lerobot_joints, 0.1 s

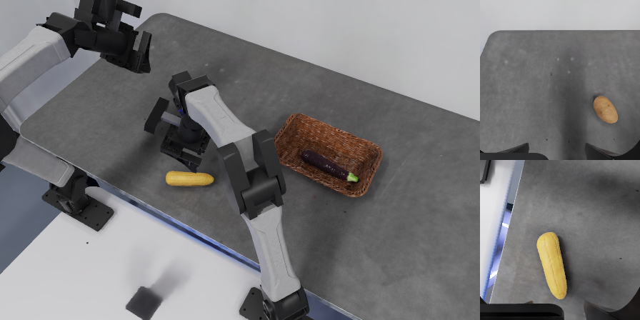R joints 57 122 110 -67 -14 -47, 231 58 106, -9 28 -95, 97 25 -2, 66. L joints 0 72 73 -44 -1 1, 332 307 242, 74 1 -67, 0 -100 -2, 74. Camera -221 -313 895, 52 28 -81, 48 -88 0
{"right_j1.pos": 56.5, "right_j2.pos": 122.2, "right_j3.pos": 110.4, "right_j4.pos": -67.1, "right_j5.pos": -13.5, "right_j6.pos": -46.8, "right_grip.pos": 89, "left_j1.pos": -0.1, "left_j2.pos": 71.9, "left_j3.pos": 73.3, "left_j4.pos": -43.7, "left_j5.pos": -0.6, "left_j6.pos": 0.9, "left_grip.pos": 100}

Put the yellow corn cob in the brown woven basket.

{"right_j1.pos": 58.3, "right_j2.pos": 123.4, "right_j3.pos": 113.3, "right_j4.pos": -69.2, "right_j5.pos": -14.6, "right_j6.pos": -53.1, "right_grip.pos": 89, "left_j1.pos": -0.1, "left_j2.pos": 71.9, "left_j3.pos": 73.3, "left_j4.pos": -43.7, "left_j5.pos": -0.6, "left_j6.pos": 0.9, "left_grip.pos": 100}
